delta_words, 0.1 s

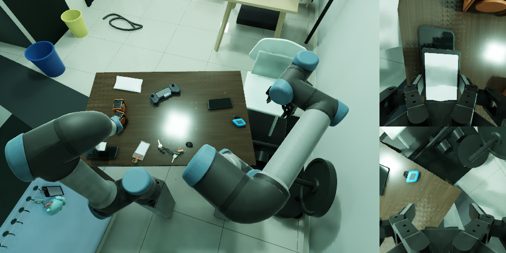R 384 773 504, 2 100 -1, 53 -1 -85, 85. L -544 1078 454, 0 100 0, 3 0 100, 56. Camera 1172, -1 88 47, 100 1 0

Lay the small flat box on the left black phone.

L left 2 down 2 near 10 ccw 2 close 18
